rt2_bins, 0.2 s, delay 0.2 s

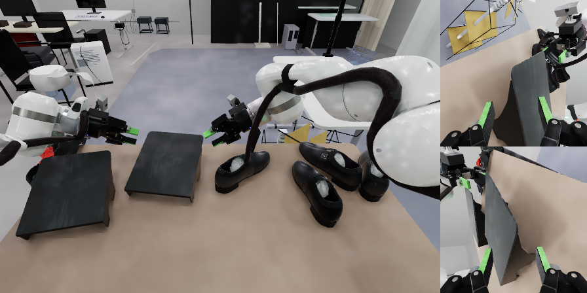R 646 40 111, -13 86 -49, 35 -42 -84, 64. L 668 314 109, 8 -92 -39, -34 -39 85, 65. Camera -5 26 597, 78 -2 -62, -3 -100 1

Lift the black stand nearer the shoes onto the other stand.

0 126 140 121 128 128 128 67 130 116 123 128 128 128 66
